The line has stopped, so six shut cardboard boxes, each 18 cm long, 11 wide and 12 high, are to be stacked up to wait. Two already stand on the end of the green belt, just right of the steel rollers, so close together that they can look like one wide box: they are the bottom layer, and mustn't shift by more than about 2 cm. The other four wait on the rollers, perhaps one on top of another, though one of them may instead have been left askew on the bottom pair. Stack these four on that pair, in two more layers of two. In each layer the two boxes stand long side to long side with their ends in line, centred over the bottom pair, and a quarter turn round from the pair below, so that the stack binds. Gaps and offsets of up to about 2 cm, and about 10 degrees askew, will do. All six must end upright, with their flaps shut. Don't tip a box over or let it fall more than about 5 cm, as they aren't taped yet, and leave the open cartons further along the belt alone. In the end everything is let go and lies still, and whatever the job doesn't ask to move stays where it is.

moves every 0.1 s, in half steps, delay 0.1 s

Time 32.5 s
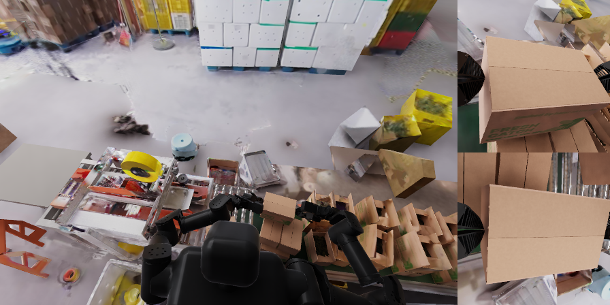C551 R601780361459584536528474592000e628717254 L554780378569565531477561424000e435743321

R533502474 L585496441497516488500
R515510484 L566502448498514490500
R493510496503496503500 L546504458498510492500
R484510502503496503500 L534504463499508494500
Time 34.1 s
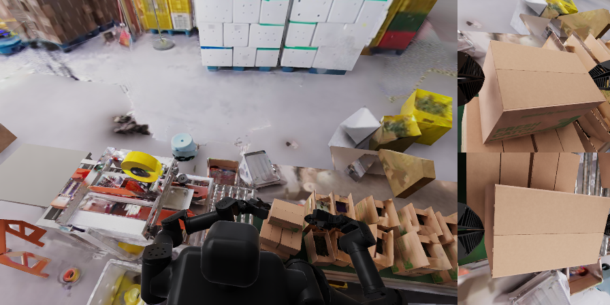C551 R613786355459584537530474592000e627718249 L562786373573562527476561424000e439744322

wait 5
R500488500 L491500496
R500474500 L480500494502498500500
R494448501 L453502491506492501500
R492430502 L432502483508490500500
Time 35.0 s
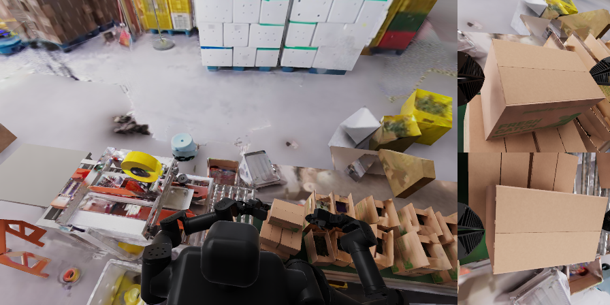C551 R614783355459584536530475592000e627717248 L560786372573562529477562425000e435744320

R470440503504496499500 L411504472508490498500
R451460501504492499500 L398504469510488498500
R417484495504488501500 L392504468510488500500
R394494496504486501500 L391500466510488500500
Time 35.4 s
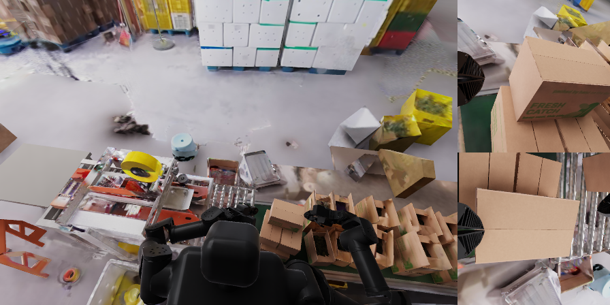C551 R607773355459583536527473592000e627716247 L541786367571559539483568428000e419745312

R375502492504482499500 L390500468512486499500
R370500496506482499500e497514515 L391500466512486499500
R366496497506482501500e498516525 L391504466510486500500
R364496497506482501500 L389502466510486498500
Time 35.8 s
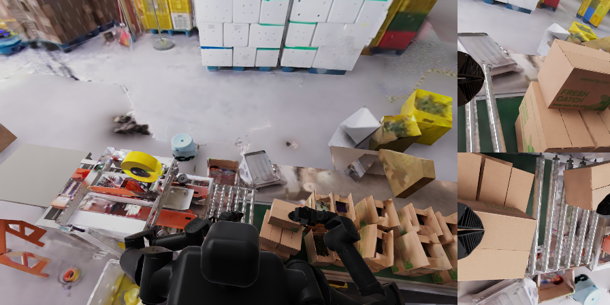C551 R583773354455583534517470594000e627717249 L519786361567554551491574434000e400740300

R365496495506480499500 L387502467510488500500
R365496495506480499500 L389504466510488500500
R367504494506480501500 L391504466510488500500
R365512495506480501500e467562559 L391506464508488500500
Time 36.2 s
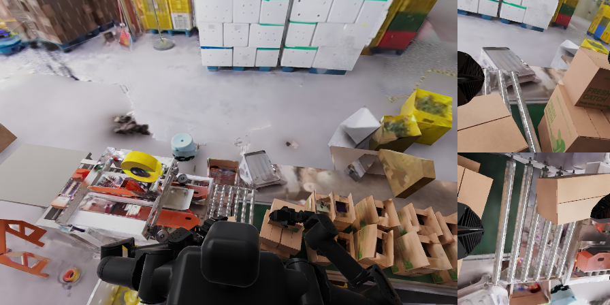C551 R558773353452582532506467594000e626720258 L497785356562548562498580441000e385728288

R363544495506482501500e447584556 L389508466510486500500
R361566494505482503500 L392512468510486500500
R383586493502484501500 L406536469506490501500
R403592496502486501500 L418558474505492503500
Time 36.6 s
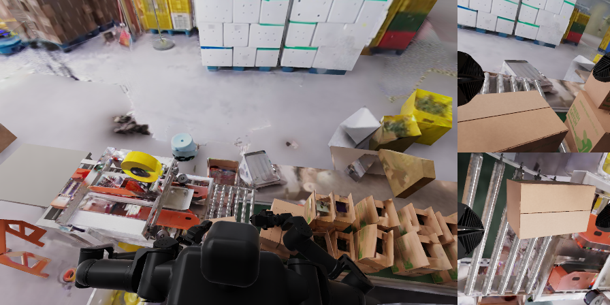C551 R532784353448581529494463593000e618734268 L476786350556541572505585448000e376714281

R434570497502490500500 L442558481502494501500
R458544497 L462546486500496502500
R480516503 L482524494
R492504502 L493510496
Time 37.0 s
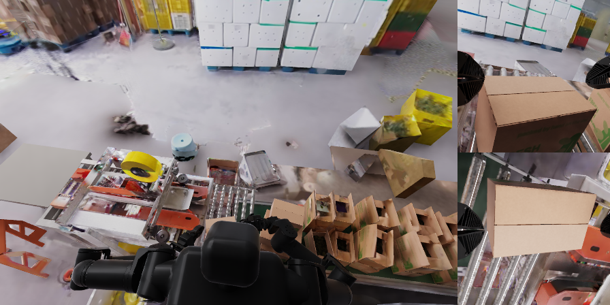C551 R520796352447581527489462592000e610742272 L465795347553540575506587450000e375711280

R497496505
R497496505
R497496503
R497496503
R497498503
R497498503
R497496503
R497496503
R497496503
R497496503
R497496503
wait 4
R498510500 L500512500
R498522500 L500522500
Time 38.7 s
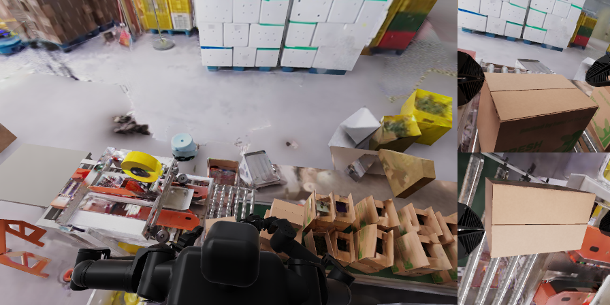C551 R519796352447580527489462592000e609743272 L465796347553540575506586450000e375712280

R500542498 L504538499
R499554496 L506548501
R494556493 L511548502
R490550494 L515540503
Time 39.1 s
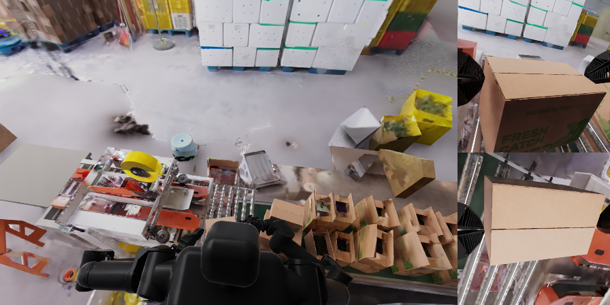C551 R519803353447580528489461591000e608744272 L465804346553540575506586450000e377717279

R488532493498498500500 L517522502
R489518490 L517510502501500498500
R485504489499498504500 L519498502501502496500
R476498487497496507500 L522490499501502494500
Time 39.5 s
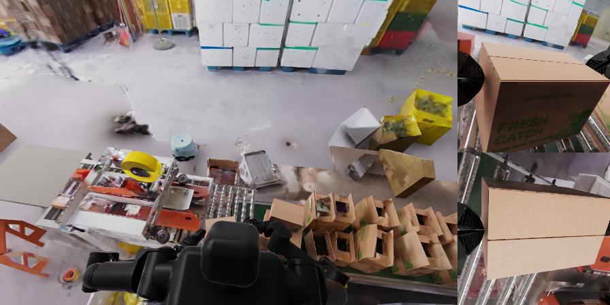C551 R517809352447580527489461591000e606745272 L467809347553540575506586450000e379722279

R472490484497494507500 L528480497503504493500
R467482483497494507500 L533474499502504491500
R470468485497494507500 L533458499502504491500
R470454486500494508500 L531442501502504491500
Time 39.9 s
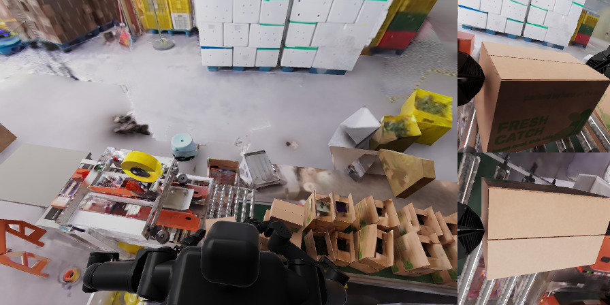C551 R517808352447580526488462592000e606745272 L467808346553540575506586450000e379722279

R471448488502494508500 L531440501504504491500
R471452488502494508500 L531444501504504491500
R470466486500494508500 L531458501503504493500
R472478486500494508500 L531468501502504491500
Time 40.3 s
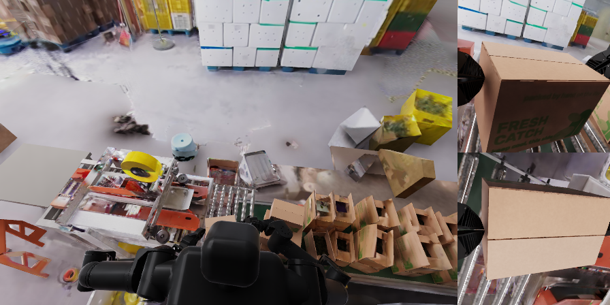C551 R517803352446580527489462592000e607745272 L467803346553540575506586450000e377718279

R472484486499494506500 L531474501504504491500
R472484486499494506500 L531474501504504491500
R472484486499494506500 L531474501504504491500
R470484486501494506500 L531474501504504491500
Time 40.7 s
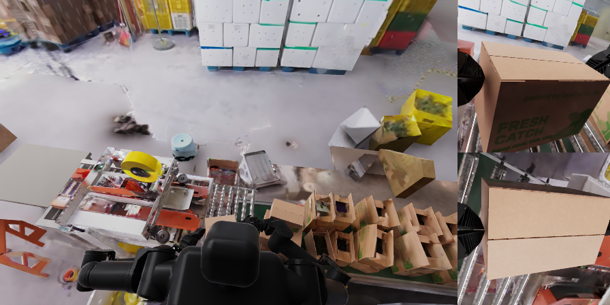C551 R517802352446580527489462592000e607745272 L467802346553540575506586449000e377718279

R470484486501494506500 L531474501504504491500
R470486486500494508500 L531474501504504491500
R472486486500494508500 L531476501504504491500
R472486484500494508500 L531476501504504491500
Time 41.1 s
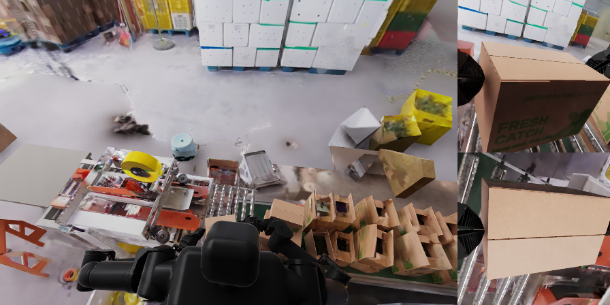C551 R517802352447580527488461592000e607745272 L467802347553540575506586450000e377718279

R472486484499494506500 L531474499502504491500
R472488484499494506500 L533474499502504491500
R483476481499496506500 L543462500504506491500
R493462479499498506500 L551450500504508491500
R516434472499502506500 L574420499504512491500
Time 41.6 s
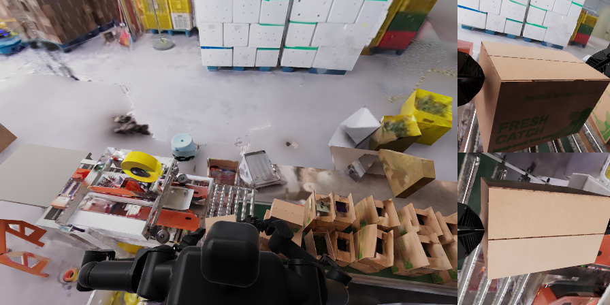C551 R518801352447580528489461592000e608743271 L468801346553540574506586449000e377717279

R535414465499504506500 L590398497504516491500
R553412463499506506500 L606390496505520488500
R560418459499506506500 L611396492505520488500
R558440458501506506500 L609418491505518488500
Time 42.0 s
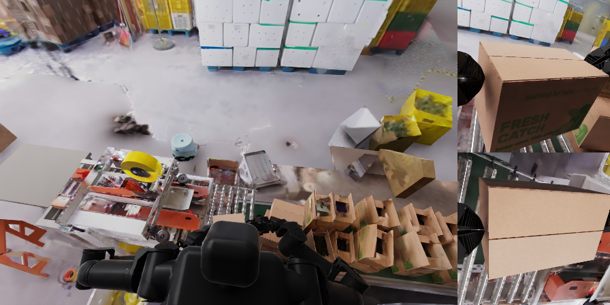C551 R531787348449580531496462592000e618734265 L481788345560541569501586448000e377717281

R552460459501506506500 L604438488505518488500
R541476457499504504500 L593456486504518489500
R536480461499502504500 L587460486502516489500
R529484464499502504500e513452452 L579464488502514491500
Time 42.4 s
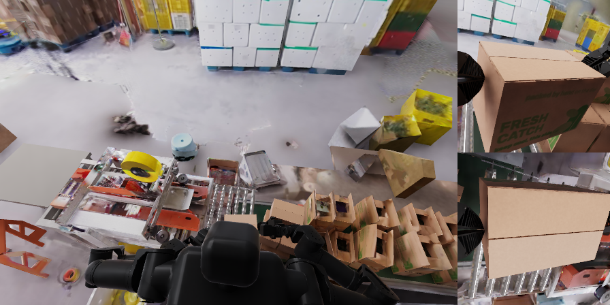C551 R546781343451580536504461592000e627719255 L496782344567539563497586449000e380723283

R521488466499502504500e502474446 L573470487504514491500
R515488470501500506500 L567474486504512491500
R515488470501500506500 L566474484502512491500
R522490470499502506500 L574474483502514489500
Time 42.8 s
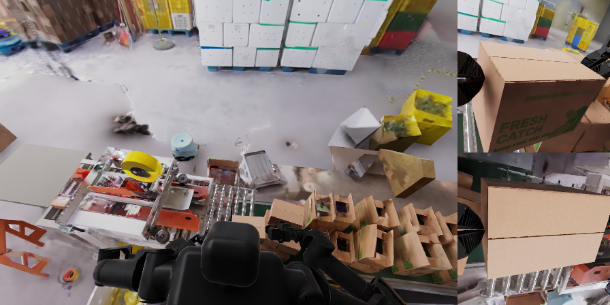C551 R555781339453580538508461592000e628712244 L505781343571538559495586450000e385730285

R528490469499502506500 L580472481502516489500
R539490466501504506500 L592472478502520491500
R549490466501506504500 L601470476502520489500e550552513
R566490464501508504500 L619470474502524489500e566560517
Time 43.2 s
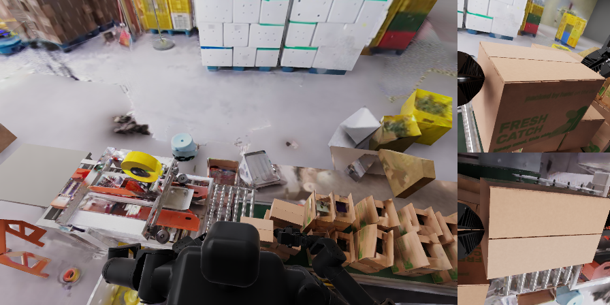C551 R566780334455580540513461591000e623711230 L517782342576538553492586450000e392737288

R576488466501510504500 L632470475502526489500
R582490473501512506500 L638468482502526489500
R581488479501510506500e463504457 L638468484502526489500
R569492486503508505500e473508473 L624470485502524489500
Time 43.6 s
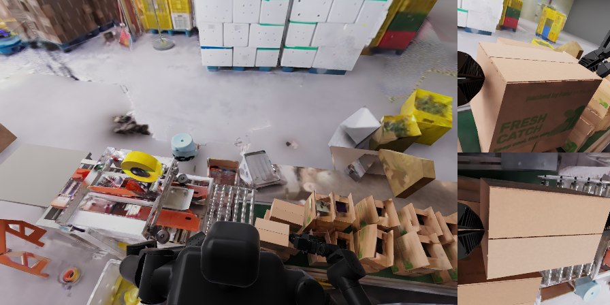C551 R586781327460580544523462590000e615710217 L539781341583537542486586451000e405747294

R555492497505508505500 L608474487500522490500
R530498503503504505500 L581486485500516492500
R511506504 L561494481501512494500
R492508510503496505500 L541500484501510494500
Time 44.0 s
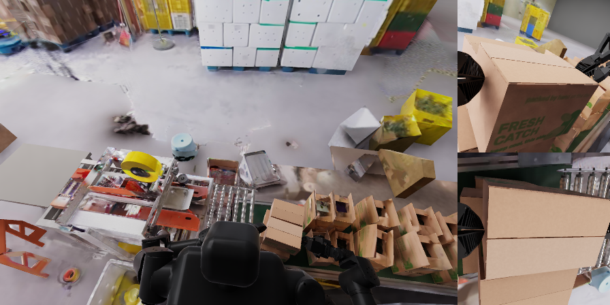C551 R601782325464580547529462588000e612711214 L554782343587535534484586452000e417751301

R482508519503494505500 L532496488501508494500
R477504518505494505500 L526492488501506494500
R479502515505494503500 L527488485500506492500
R481502508503496503500 L521492485499506494500
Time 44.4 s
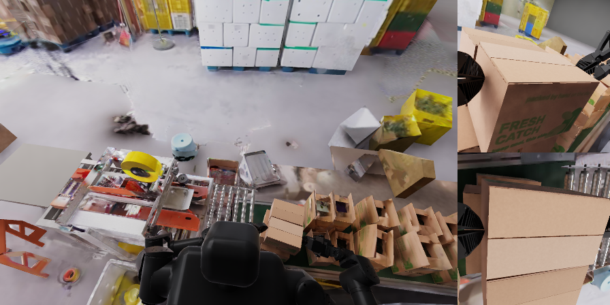C551 R602786327464580548530461587000e614712217 L556786345587535534483586453000e420752302

R486502503500496502500 L514494489499504496500
R494502501500498502500 L509492494501502498500
R500502502500500500500 L504494501502500500500
R508498498 L495490503
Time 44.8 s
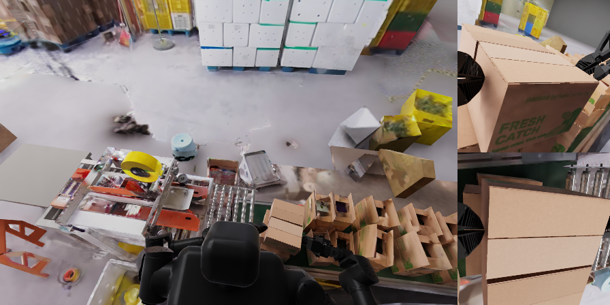C551 R602787327464580548530461587000e614712217 L556788345587535534483586452000e420752302

R517494494 L487488507
R515496494 L489492507
R509500496 L496494507
L500492502
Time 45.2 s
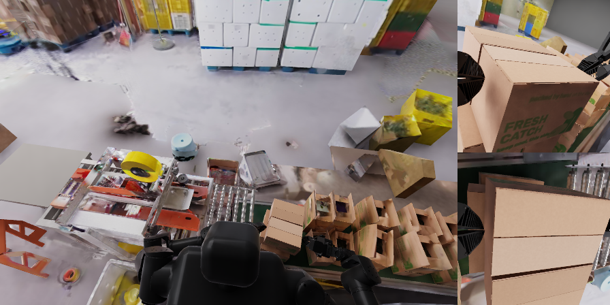C551 R604786327463580548529461587000e614712217 L554787345587535533483586453000e419751302

L500494502
L501494504
L501496504
L501496504
L501496504
L501496504
L501496504
L500496502
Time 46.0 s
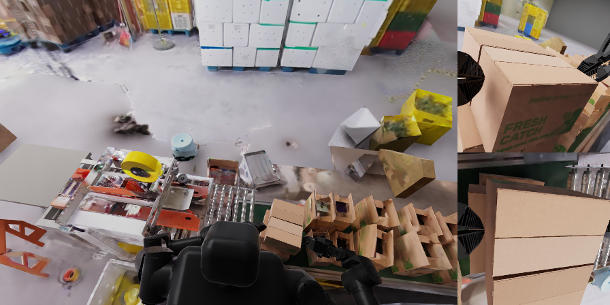C551 R604786327463580548530461587000e614712217 L554786346588535533484587453000e418751302

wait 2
R506492499500500500540 L496488501500500500540
R511482495500500500540 L491478504500500500540
R521460493500500500540 L480458511500498500540
R525444492500500500540 L472444513500498500540
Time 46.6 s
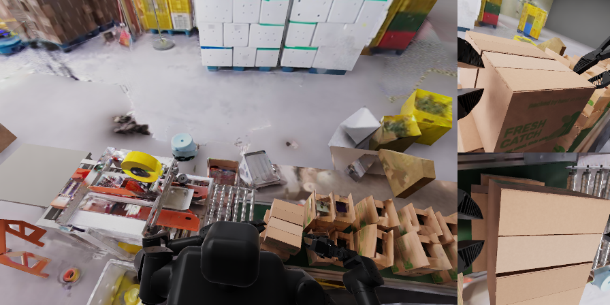C551 R606784326463580547530462588031e614711216 L553783346587535533483586453032e417750302

R528436496501500498540 L472434513501500498540
R527436494501500498540 L472436513501500498540
R521452495502500500533 L478450509500500500533
R514468497502500500520 L485464508500500500520
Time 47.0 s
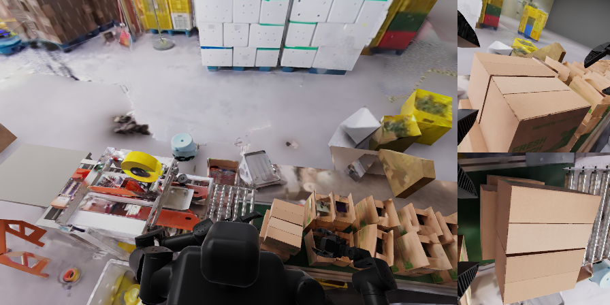C551 R611772324463580547530462587079e613708214 L547772348588535533484586452080e411747303

R506484499500500500510 L493482504502500500510
R502494500 L497494503
hold
hold
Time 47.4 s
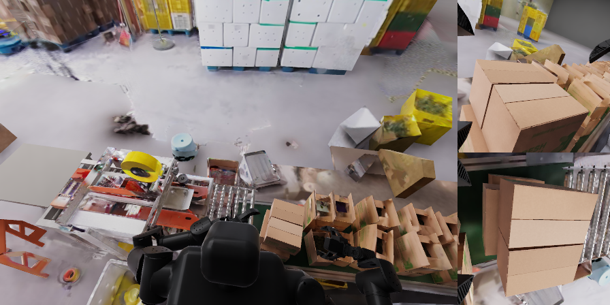C551 R613769324463580548530462587095e612708213 L546769349588535533484587453095e410746304

hold
hold
hold
hold
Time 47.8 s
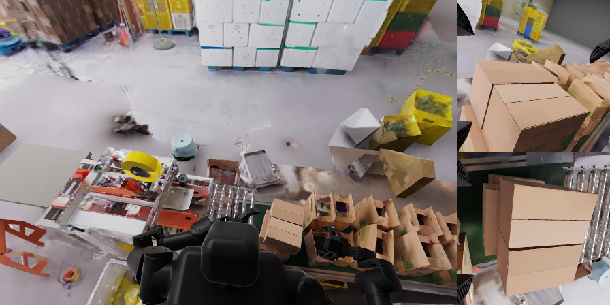C551 R613769324463580548530462587095e612708213 L546768349588535533484587453095e410746304

hold
hold
hold
hold
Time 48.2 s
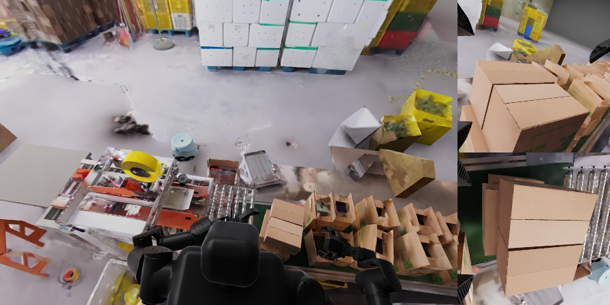C551 R613769324463580548530462587095e612708213 L546768349588535533484587453095e410746304

hold
hold
hold
hold
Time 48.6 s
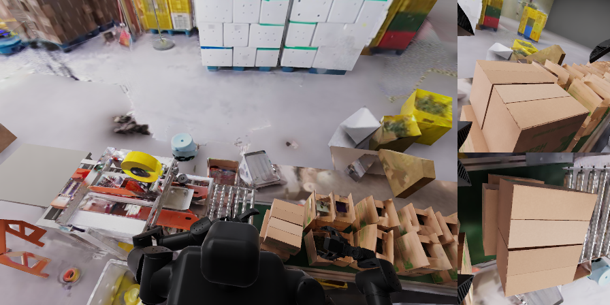C551 R613769324463580548530462587095e612708213 L546769349588535533484587453095e410746304

done
